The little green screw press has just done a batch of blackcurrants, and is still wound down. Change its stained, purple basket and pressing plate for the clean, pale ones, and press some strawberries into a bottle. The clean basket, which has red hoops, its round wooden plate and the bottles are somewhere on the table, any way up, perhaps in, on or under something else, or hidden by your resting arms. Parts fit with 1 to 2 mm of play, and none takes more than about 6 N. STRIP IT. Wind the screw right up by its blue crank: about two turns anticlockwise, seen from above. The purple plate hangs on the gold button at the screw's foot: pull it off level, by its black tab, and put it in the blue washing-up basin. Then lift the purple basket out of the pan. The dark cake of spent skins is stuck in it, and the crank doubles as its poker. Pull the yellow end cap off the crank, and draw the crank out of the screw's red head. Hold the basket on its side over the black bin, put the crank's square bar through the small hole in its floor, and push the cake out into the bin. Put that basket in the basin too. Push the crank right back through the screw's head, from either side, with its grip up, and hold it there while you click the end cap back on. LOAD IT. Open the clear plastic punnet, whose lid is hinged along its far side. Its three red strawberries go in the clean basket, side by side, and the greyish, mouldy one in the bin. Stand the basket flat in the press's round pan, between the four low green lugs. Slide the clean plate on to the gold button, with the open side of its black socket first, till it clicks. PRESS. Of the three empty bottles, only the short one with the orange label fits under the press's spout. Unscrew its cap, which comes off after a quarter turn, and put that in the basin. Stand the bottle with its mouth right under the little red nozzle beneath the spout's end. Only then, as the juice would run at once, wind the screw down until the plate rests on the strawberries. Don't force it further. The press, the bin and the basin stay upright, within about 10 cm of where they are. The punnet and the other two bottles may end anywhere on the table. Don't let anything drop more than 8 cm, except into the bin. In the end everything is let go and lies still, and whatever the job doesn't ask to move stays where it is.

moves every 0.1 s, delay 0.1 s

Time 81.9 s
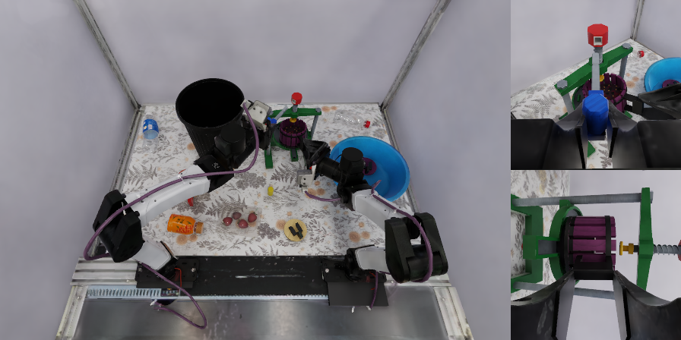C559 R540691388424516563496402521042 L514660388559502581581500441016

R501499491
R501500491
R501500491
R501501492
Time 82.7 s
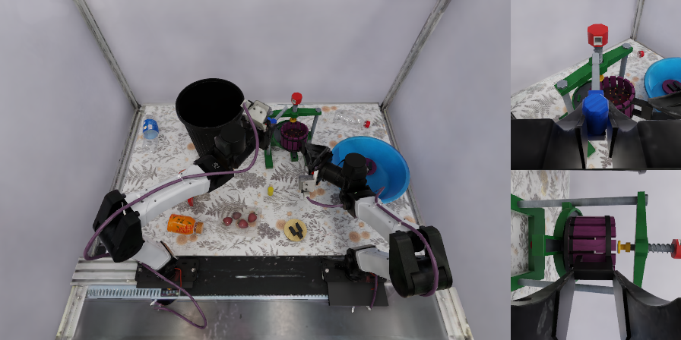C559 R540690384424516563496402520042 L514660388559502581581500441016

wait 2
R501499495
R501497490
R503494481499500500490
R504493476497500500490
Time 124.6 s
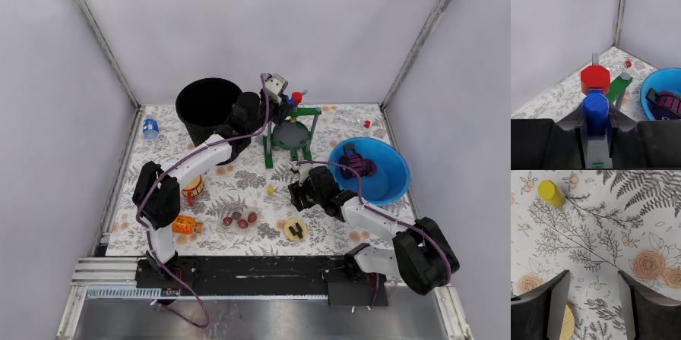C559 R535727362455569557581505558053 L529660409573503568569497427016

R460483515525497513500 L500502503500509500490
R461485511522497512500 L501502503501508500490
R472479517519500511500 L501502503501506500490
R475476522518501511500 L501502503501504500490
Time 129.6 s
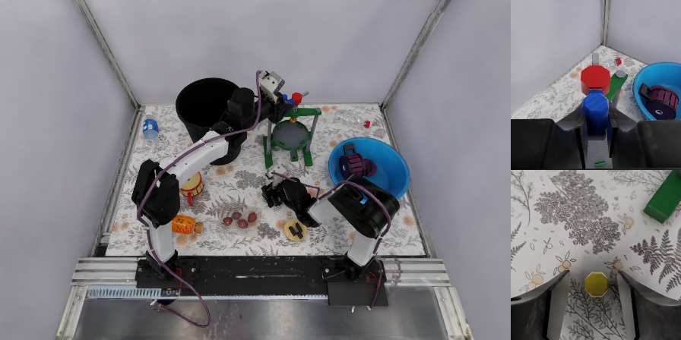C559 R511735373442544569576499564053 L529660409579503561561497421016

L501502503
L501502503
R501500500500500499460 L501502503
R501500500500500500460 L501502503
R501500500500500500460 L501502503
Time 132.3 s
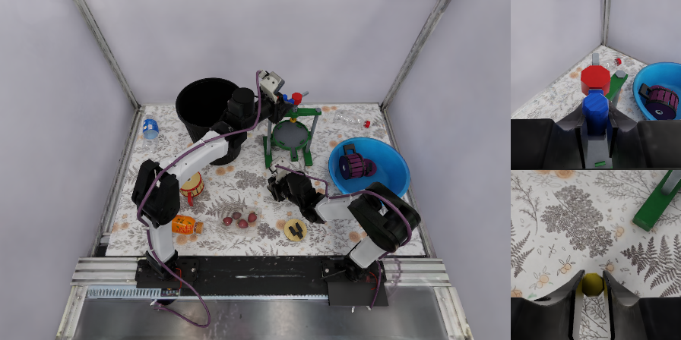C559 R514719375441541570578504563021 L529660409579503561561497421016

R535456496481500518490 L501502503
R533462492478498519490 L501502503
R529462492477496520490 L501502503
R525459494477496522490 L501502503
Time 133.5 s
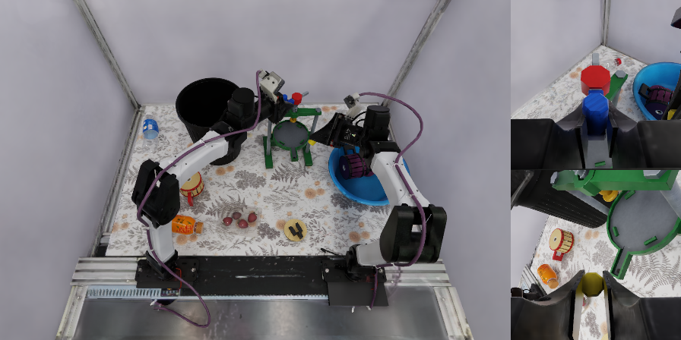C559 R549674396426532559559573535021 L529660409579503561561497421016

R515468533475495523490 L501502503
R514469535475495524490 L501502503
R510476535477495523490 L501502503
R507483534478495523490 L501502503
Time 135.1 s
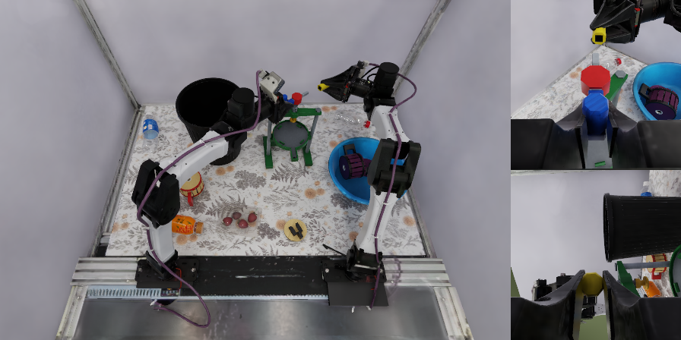C559 R557662436412504547502600495021 L529660409579503561561497421016

R484502494502498501490 L501502503
R484503493 L501502503
R485500492 L501502503
R486495490503499500490 L501502503
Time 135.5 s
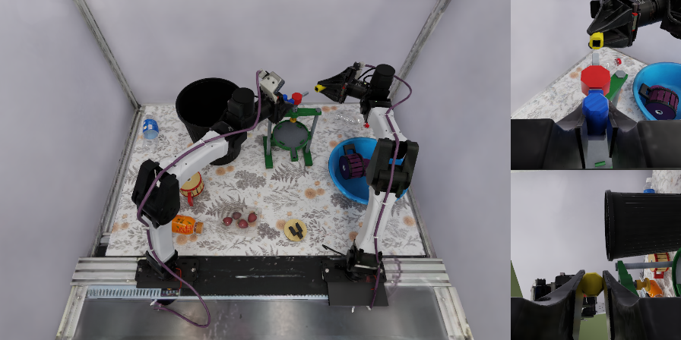C559 R554664435411503545500600493021 L529660409579503561561497421016

R488492491504499500490 L501502503
R490490493505500500490 L501502503
R492490495505500499490 L501502503
R492492495504500499490 L501502503
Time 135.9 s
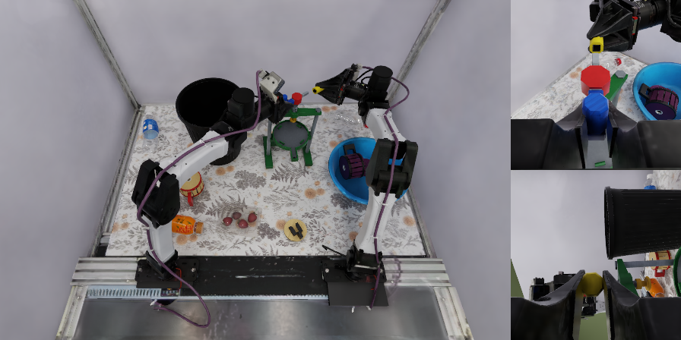C559 R553664434411503545500600494021 L529660409579503561561497421016

R492493496503500499490 L501502503
R493493496503500499490 L501502503
R493494496503500499490 L501502503
R496497497 L501502503
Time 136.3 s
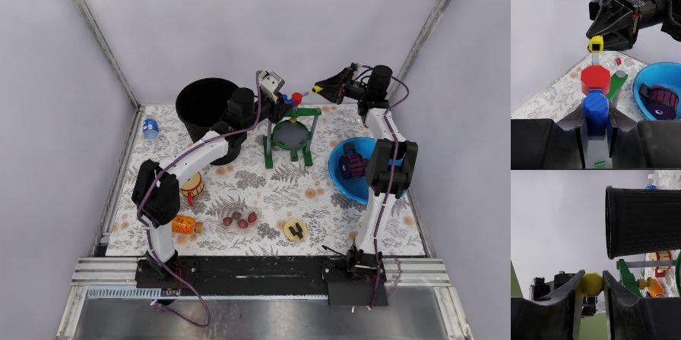C559 R551662433410502544501600496021 L529660409579503561561497421016

L501502503
R501503501 L501502503
R501504502 L501502503
R501503502 L501502503
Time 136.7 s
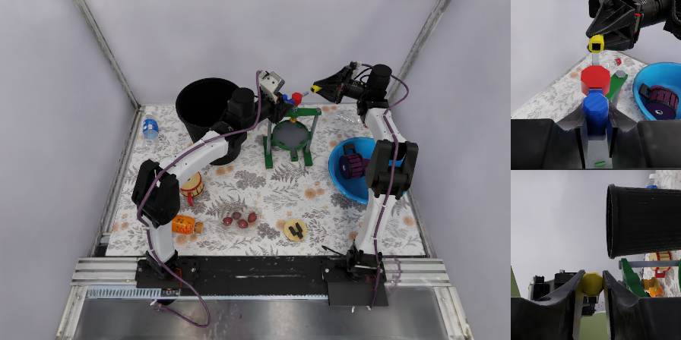C559 R550662433410502545501600497021 L529660409579503561561497421016

R501502502 L501502503
R501502501 L501502503
R501502501 L501502503
R500502501 L501502503
R500502501 L501502503
R500502501 L501502503
R498501500 L501502503
R496501499500498501490 L501502503
R494501498 L501502503
R493500497500497501490 L501502503
R492501496498497501490 L501502503
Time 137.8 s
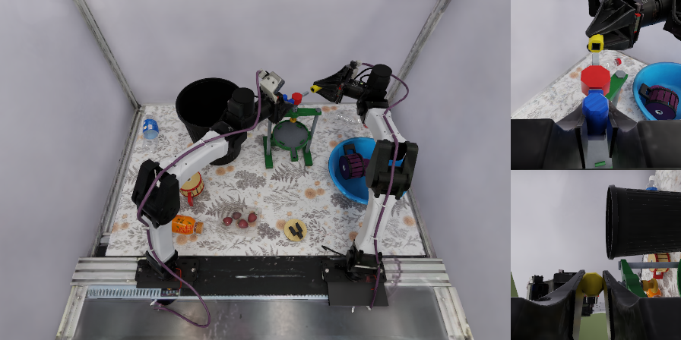C559 R550661432410502544502600500021 L529660409579503561561497421016

R491502496497496501490 L501502503
R494502496497497501490 L501502503
R496502497497497501490 L501502503
R497502498497498501490 L501502503
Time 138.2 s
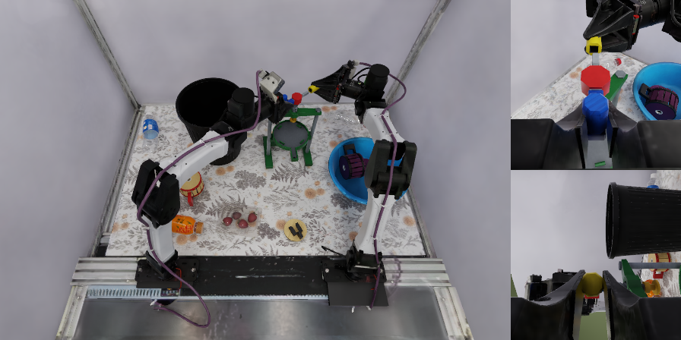C559 R548661432410501543502600500021 L529660409579503561561497421016

R498502498497498501490 L501502503
R498502498497498501490 L501502503
R498502498497498501490 L501502503
R498502498497498501490 L501502503
R499502499497499501490 L501502503
R499502499 L501502503
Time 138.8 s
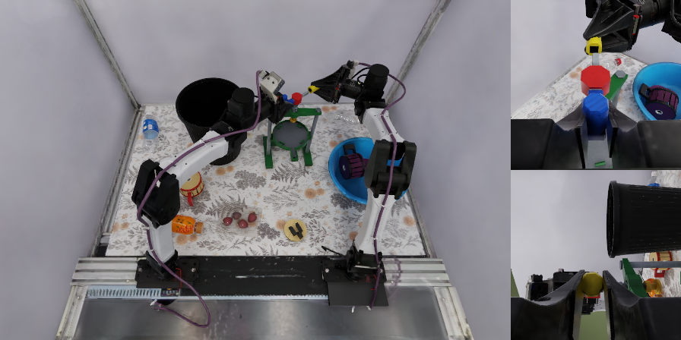C559 R548661432409501542501600498021 L529660409579503561561497421016

R500502500 L501502503
R500502500 L501502503
R500502500 L501502503
R500503500 L501502503
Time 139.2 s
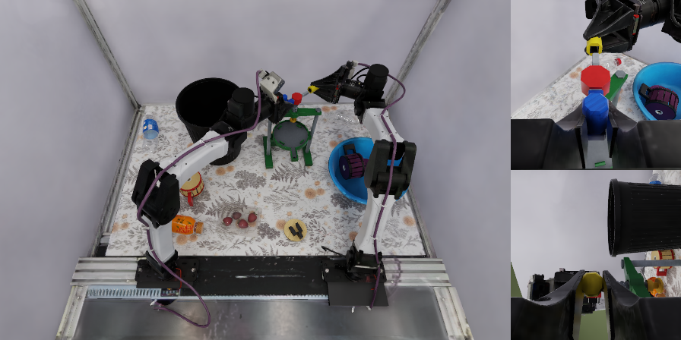C559 R548661432409502542500600497021 L529660409579503561561497421016

L501502503
L501502503
L501502503
L501502503
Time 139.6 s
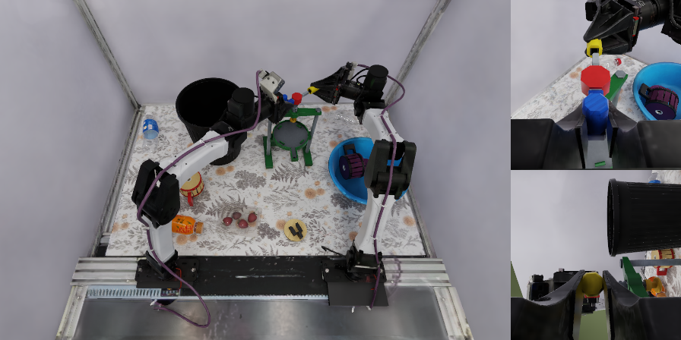C559 R548662431409502542500600496021 L529660409579503561561497421016

L501502503
R499499499501499499490 L501502503
R497500498501497499490 L501502503
R496500497 L501502503
R496500497 L501502503
R497499498 L501502503
R498499498 L501502503
R498499498 L501502503
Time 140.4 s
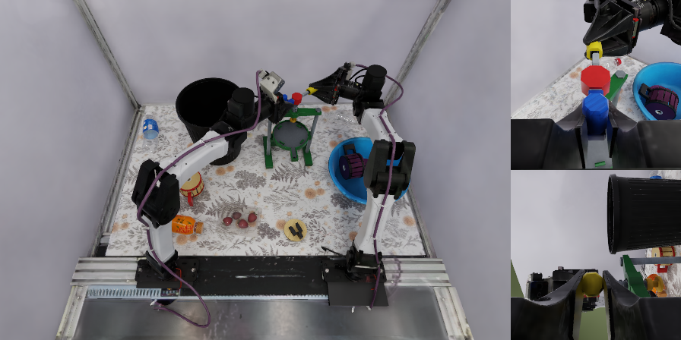C559 R546662431408502540500600496021 L529660409579503561561497421016

R498499498 L501502503
R497499497 L501502503
R497499497 L501502502
R497499496 L501502503
R497498496 L501502503
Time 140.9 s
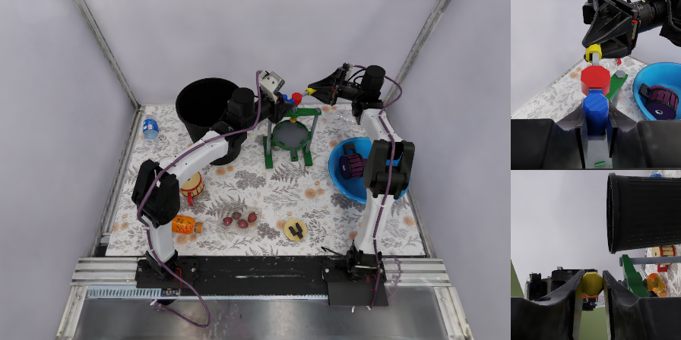C559 R546662430408502539500600495021 L529660409579503561561497421016

R495496494 L501502503
R494494493503500499490 L501502503
R494492493504500499490 L501502503
R494489493505500499490 L501502503
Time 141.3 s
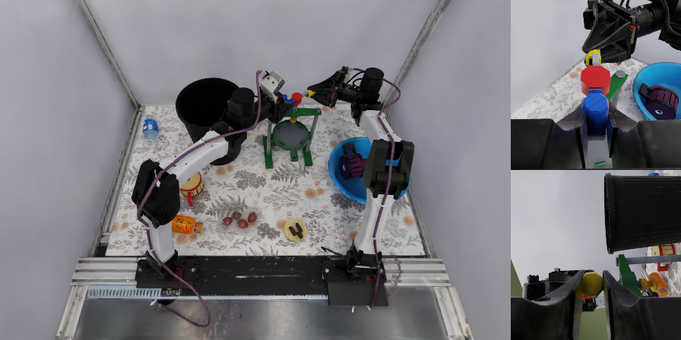C559 R545665430408503540500600492021 L529660409579503561561497421016

R496485494506500499490 L501502503
R500483495506501499490 L501502503
R501483495507501499490 L501502503
R501482495507501499490 L501502503
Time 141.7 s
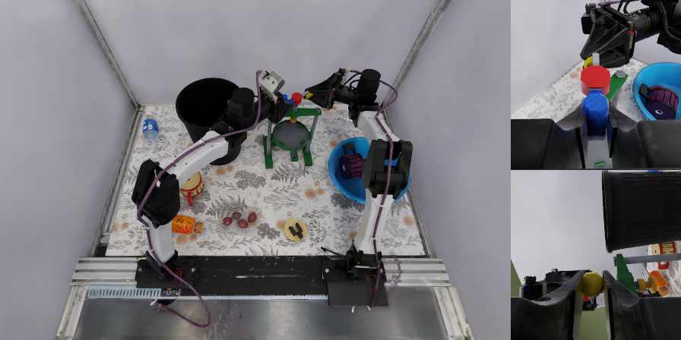C559 R544666430408503539500600491021 L529660409579503561561497421016

R501484495506501499490 L501502503
R501488497505501499490 L501503503
R500490497503500500490 L501504502
R500490497 L501504503
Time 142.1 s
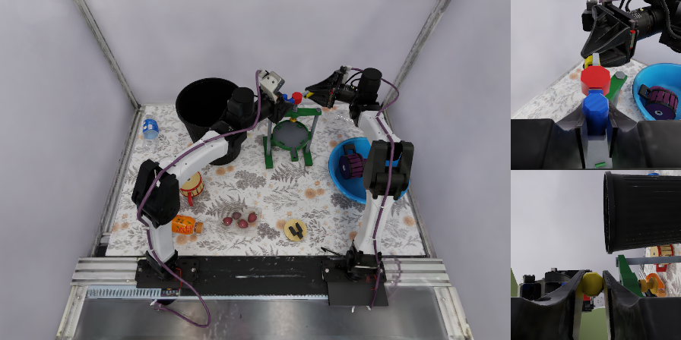C559 R544664429408503540501600495021 L529660409579502561561497421016

R500490497 L501504503
R500491497 L501504503
R500491497 L501504503
R499492497 L501504503
R499492497 L501504502
R499492497 L501505503
R500492498 L501504502
R500492498 L501504503
R500492498 L501504503
R500493498 L501504502
R500493498 L501504502
R500493498 L501504502
R500493498 L501504503
R500493498 L501504502
R499493498 L501504502
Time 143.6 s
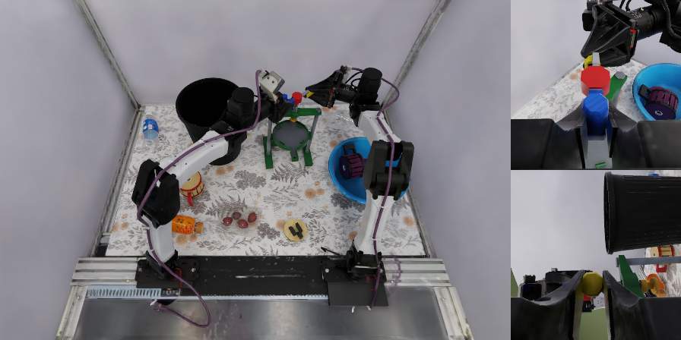C559 R544664429408503540501600495021 L529660409579502561561497421016

R499494498 L501504502
R499494498 L501504502
R500494498 L501504502
R500494498 L501504502
R500494498 L501504502
R500494498 L501504502
R500494498 L501504502
R500494498 L501504502
R499494498 L501504502
R499495498 L501504502
R500495498 L501504502
R500495498 L501504502
R500495498 L501504502
R499495498 L501504502
R500495498 L501504502
R497494496 L501504502
R494494493 L501504502
R494494493 L501504502
R492493491 L501504502
R490493489 L501504502
R489492487 L501504502
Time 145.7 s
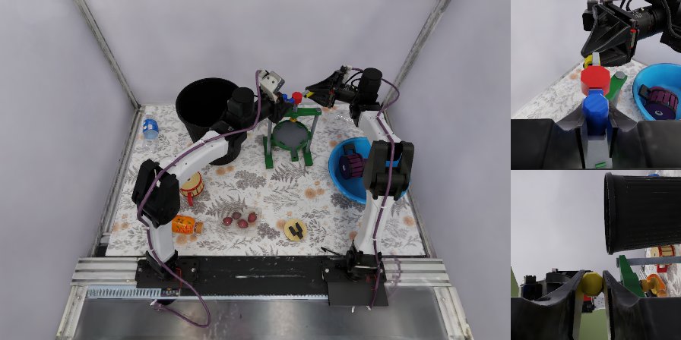C559 R544664429409503541501600494021 L529660409579502561561497421016

R486491486 L501504502
R484491484503497500490 L501504502
R482490482503496500490 L501504502
R482490482503495500490 L501504502
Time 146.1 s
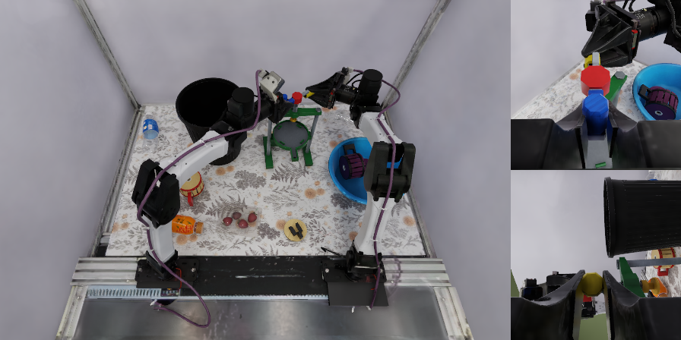C559 R544664429411504545501600493021 L529660409579502561561497421016

R482490483504494500490 L501504502
R482490483504493500490 L501504502
R482490483504493500490 L501504502
R482490483504493500490 L501504502
R482490483504493500490 L501504502
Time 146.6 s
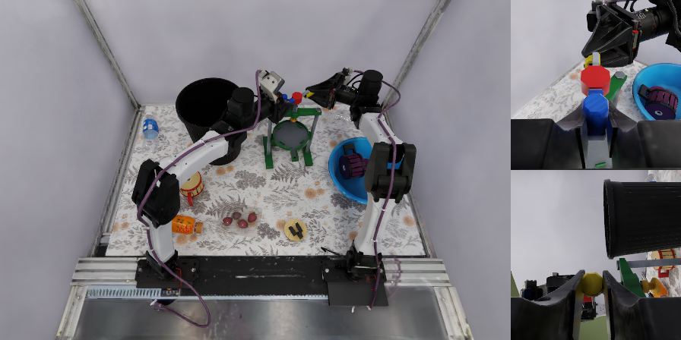C559 R544664429411504545501600493021 L529660409579502561561497421016

R483490484504494500490 L501504502
R486490486504494500490 L501504502
R487490488504494500490 L501504502
R487490488504494500490 L501504502
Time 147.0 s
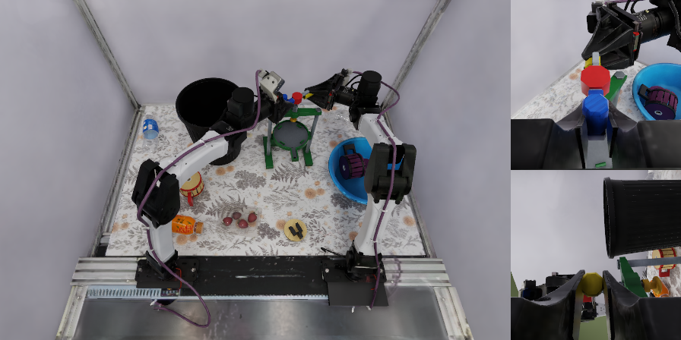C559 R543664428411504545501600492021 L529660409579502561561497421016

R487490488504494500490 L501504502
R487490488504494500490 L501504502
R487490488504494500490 L501504502
R487490488504494500490 L501504502
R487490488504494500490 L501504502
R487490488504494500490 L501504502
R487490488504494500490 L501504502
R487490488504494500490 L501504502
R485490485505492500490 L501504502
R483489483505490500490 L501504502
R483489483505490500490 L501504502
R484489484505490500490 L501504502
R484489484505490500490 L501504502
R486489486505491500490 L501504502
R488490488504493500490 L501504502
R490490490504494500490 L501504502
R490490490504494500490 L501504502
R489490490504494500490 L501504502
R489490490504494500490 L501504502
R489490490504494500490 L501504502
R489490490504494500490 L501504502
R489490490504494500490 L501504502
R489490490504494500490 L501504502
R489490490504494500490 L501504502
R489490490504494500490 L501504502
R489490490504494500490 L501504502
R489490490504494500490 L501504502
R489490490504494500490 L501504502
R489490490504494500490 L501504502
R494494493504494500490 L501504502
R498498497504494500490 L501504502
R503500501504494500490 L501504502
R508502505504494500490 L501504502
R514502510504494500490 L501504502
R520502515504494500490 L501504502
R525500519504494500490 L501504502
R530498523502496500490 L501504502
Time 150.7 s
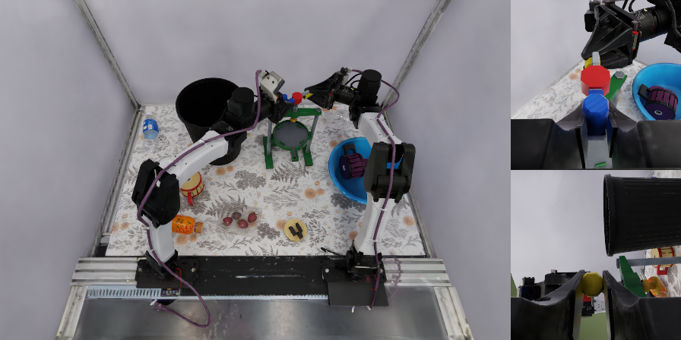C559 R543664428408503540502600496021 L529660409579502561561497421016

R534494526 L501504502
R538491528 L500504501
R538493527497505502490 L499504500
R537493525496508502490 L499504499
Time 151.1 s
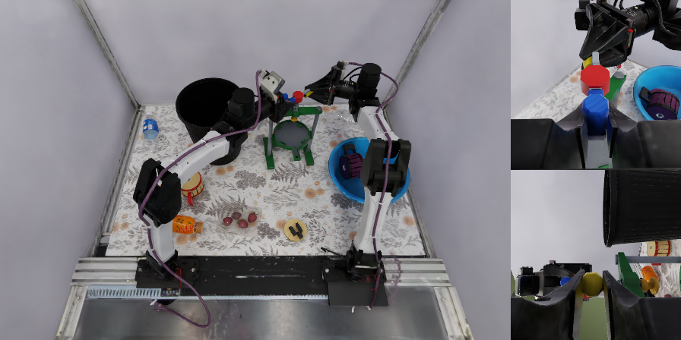C559 R543663430405502530503600501021 L530660410579500561561498421016

R535494523495511502490 L499504499
R533494522495512502490 L498504499
R531494520495512502490 L498504499
R529494519495512502490 L498504499
R527494517495512502490 L498504499
R525494516495512502490 L498504499
R523494514495512502490 L498504499
R521495512495512502490 L499504499
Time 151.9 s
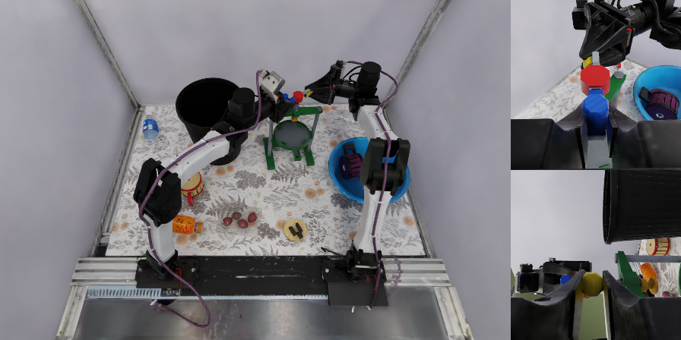C559 R543663430404502529503600502021 L530660410580501561561498420016

R521495513494512502490 L499504499
R521495513494512502490 L499504500
R521494514494512502490 L499503500
R521494514494512502490 L499503501
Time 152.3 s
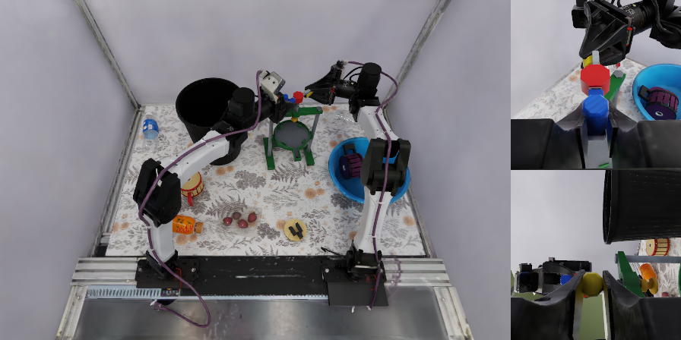C559 R543663429405502530503600502021 L530660410580501560560498420016

R521494515493512502490 L499503501
R521494515493512502490 L499502501
R520495515494511502490 L499502501
R519495514494511502490 L499502501
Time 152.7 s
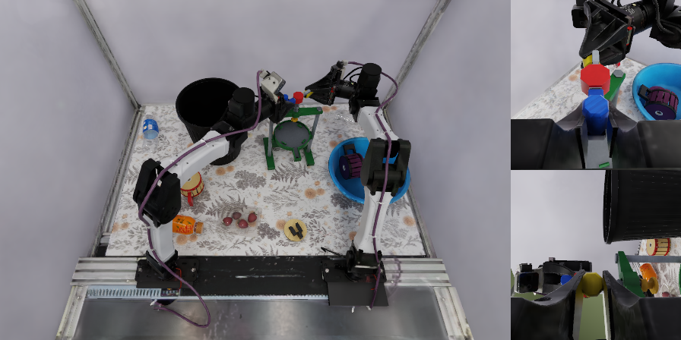C559 R543663429405502530502600501021 L530660409580502560560498420016

R518494513495510501490 L499502501
R518494513497510501490 L499502501
R517494513498510501490 L499502501
R517494513500509500490 L499502501
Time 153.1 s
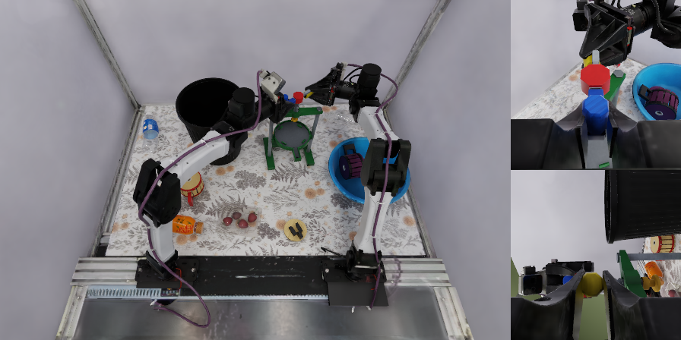C559 R543663429405503530502600496021 L530660409580502560560498420016

R517493513501509500490 L499502501
R517493513501509500490 L499502501
R516493513502509500490 L499502501
R516493513502509500490 L499502501
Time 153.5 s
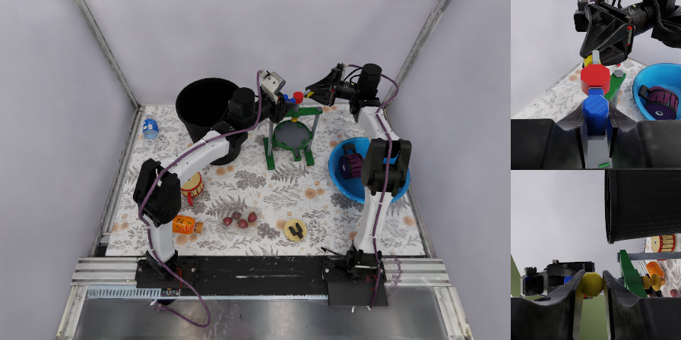C559 R543664429405503531501600495021 L530660409580502560560498420016

R515493512502509500490 L499502501
R515493512502509500490 L499502501
R515493512502509500490 L499502501
R515493512502509500490 L499502501
R515493512502508500490
R515493512502509500490
R515493512502509500490
R515493513502509500490
R515493512502508500490
R500500500500500500490
hold
R505500504
R509500507
R513500510
R516499513
R520499517
R523499520503501500490
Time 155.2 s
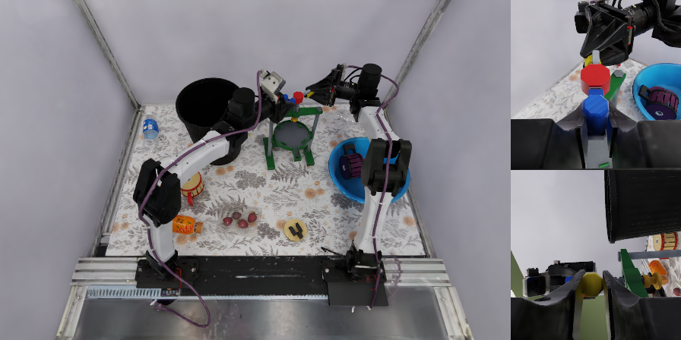C559 R543664429405504530501600491022 L530660410580502560560498420016

R527498523505501500490
R530499524505501500490
R533500525504502500490 L501502498
R534501525502503500490 L501502498
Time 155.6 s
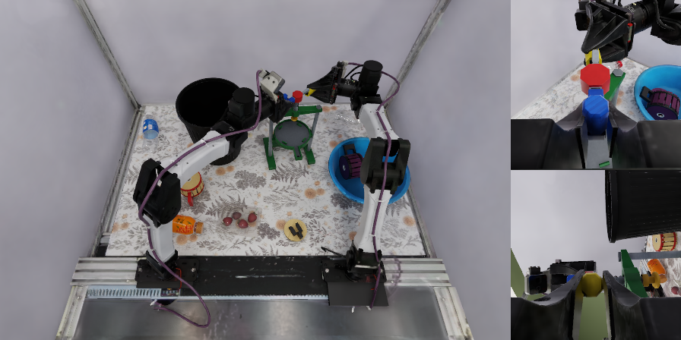C559 R547660432405503530500600492022 L530661410579502561561497421016

R530510524
R506561526492497499490 L499497502
R491608541479494501490 L499497502
R489631553472495502490 L499497502
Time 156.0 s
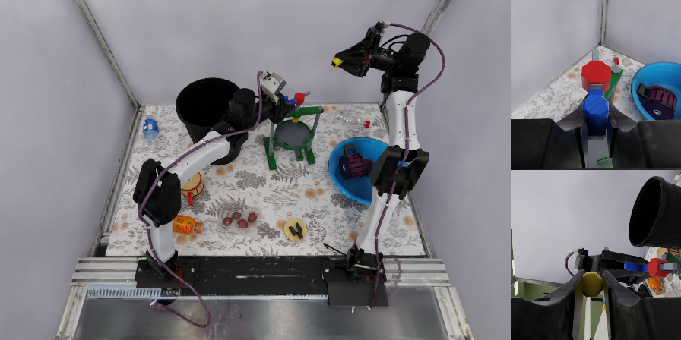C559 R558628424407496535503598520022 L530661409580503560561496420016

R491633556472496502490 L499497502
R492633556473496501490 L499497502
R492632556474496501490 L499497502
R494629555475497501490 L499497502
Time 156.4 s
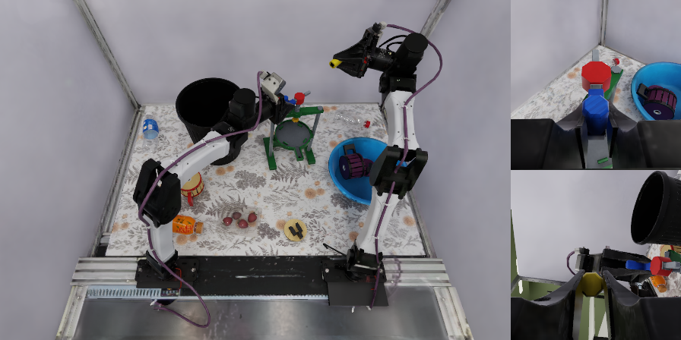C559 R556631425406497534502599515022 L530661409580503560561496420016

R498620550477498501490 L499497502
R504601543482500500490 L499497502
R507579534489501499490 L499497502
R507561526494501499490 L499497502
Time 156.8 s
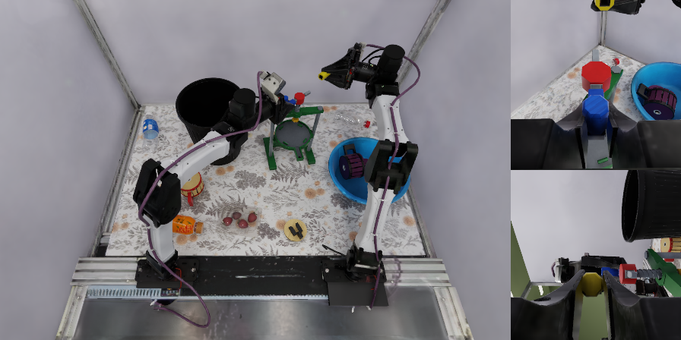C559 R553650433405501531500600498022 L530661409580503560561496420016

R506547520497501499490 L499497502
R505537516 L499497502
R504529513 L499497502
R504520509 L499497502
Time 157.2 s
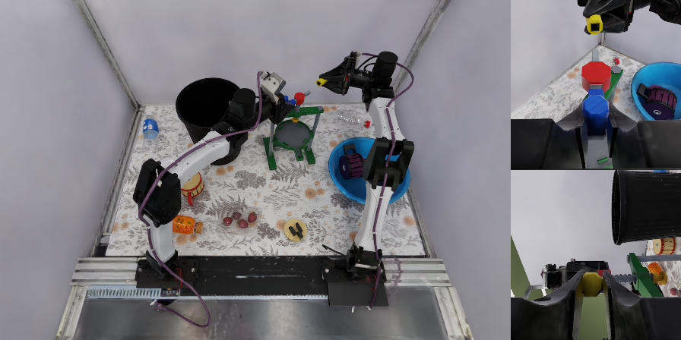C559 R554659436405502531501600496022 L530661409580503560561496420016

R503510505 L499497502
R502502502 L499497502
R501497500 L499497502
R500497500 L499497502
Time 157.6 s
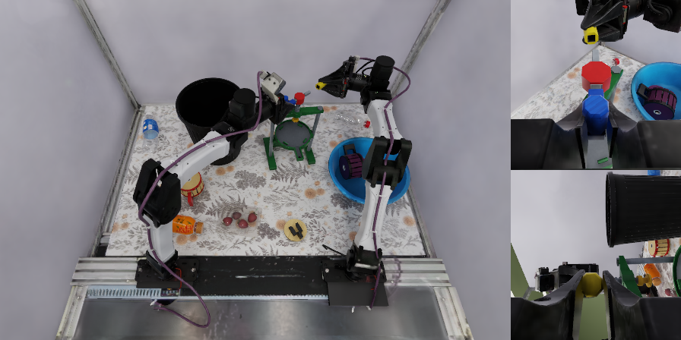C559 R555663437405502531501600495022 L530661409580503560561496420016

R500497500 L499497502
R500497499 L499497502
R497497497501502500490 L500498502
R495496494501503500490 L502498502
R494494491502505500490 L503498503
R492483487505505500490 L504498503
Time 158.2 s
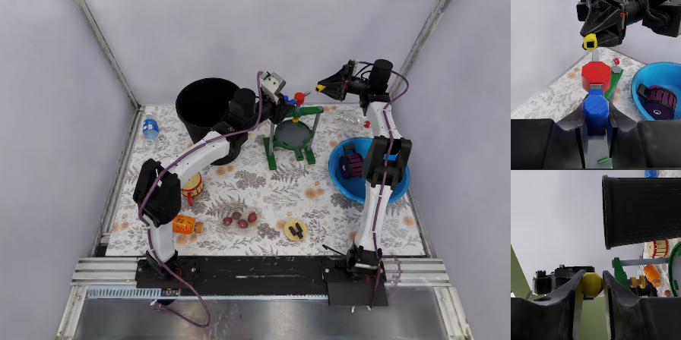C559 R555669438406504534500599489022 L530661409580503560561497420016

R491471486508504499490 L504498503
R490466485510503499490 L504498503
R489468486509503499490 L504498503
R489476486507503500490 L504498503
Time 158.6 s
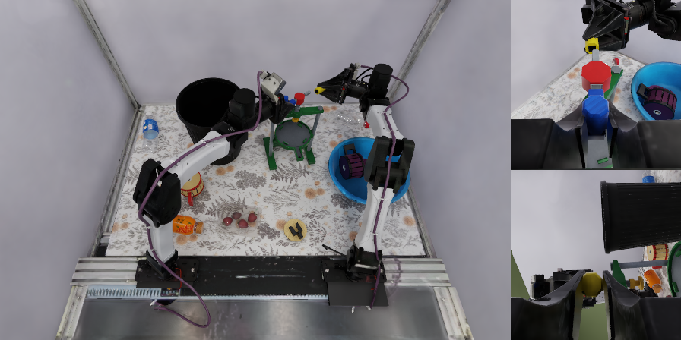C559 R555666436408503539501600493022 L530661409580503560561497420016

R491480490505502500490 L504498503
R492481492505501500490 L504498503
R492480493505500500490 L503498502
R492480492504499500490 L502498501
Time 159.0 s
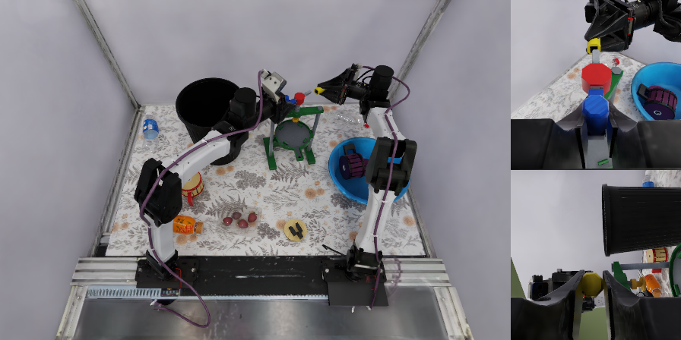C559 R555666435409503542501600494022 L531661410580503560560497420016

R491481491504499500490
R491480491504499500490 L501498501
R492482492504499500490 L501498501
R495485494503499500490 L501498501
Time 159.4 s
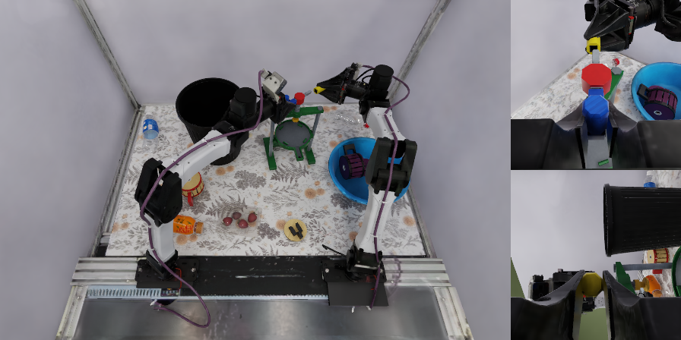C559 R553663434409502541501600496022 L531661410580503560560497420016

R499494498 L501498501
R501502501 L501498501
R502505502 L501498501
R502505502
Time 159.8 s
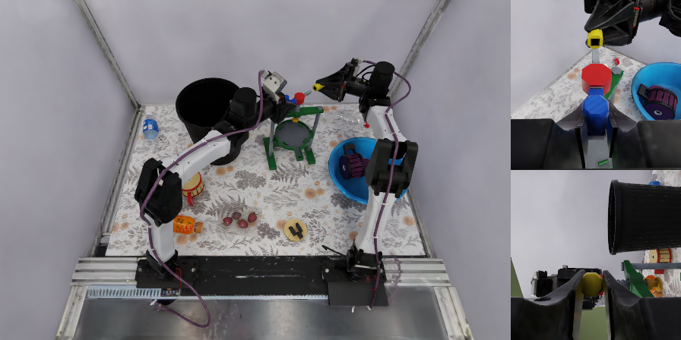C559 R552660433409501541501600499021 L531661410580503560560497420016

R501505502 L501498501
R501505502 L501498501
R500505502 L501498501
R500505502 L501498501
R500505502 L501498501
R500505502 L501498501
R501505502 L501498501
R499504500499500499490 L502498502
R497504499 L504497503
R495504497500500498490 L504497503
R494503496501500497490 L504497503
R493502495502500497490 L503498502
R492500493503500496490 L503498502
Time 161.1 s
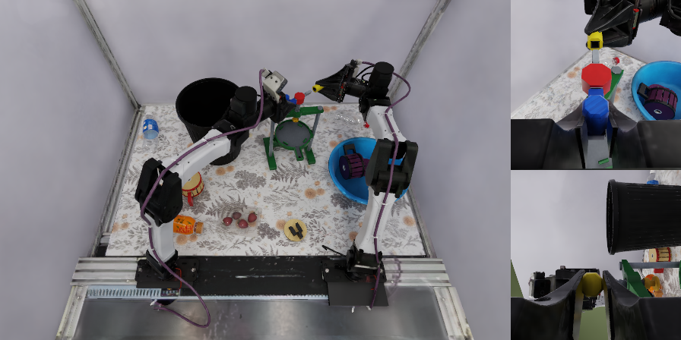C559 R551662433409503541502600497021 L531661410580504560560497420016

R494498493503500497490 L503498502
R496495494503500498490 L503497502
R497492494503500498490 L503497502
R498490494504500498490 L503497502
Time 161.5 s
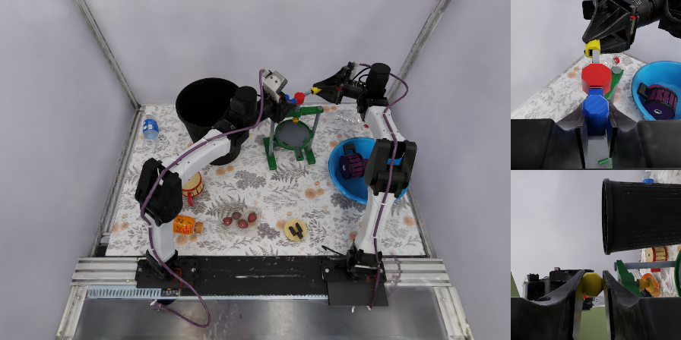C559 R550664433409504540503600496021 L531661410580504560560497420016

R498490494504500499490 L503497502
R498489494504500499490 L503498502
R498488494504500499490 L503498502
R498489494504500499490 L503498502
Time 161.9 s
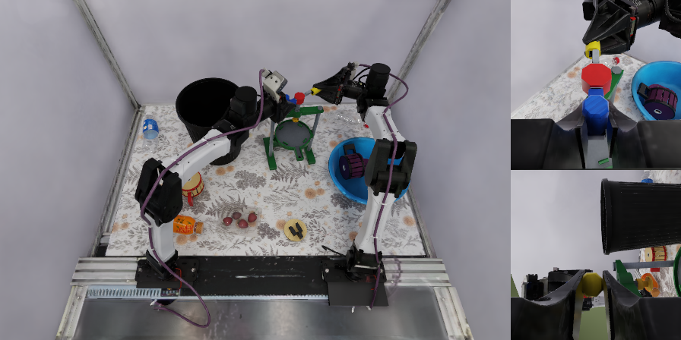C559 R550663432409505541504600497021 L531661410580504560560497420016

R499492496 L503498502
R499499498 L503498502
R500504501 L503498502
R501507502 L503498502
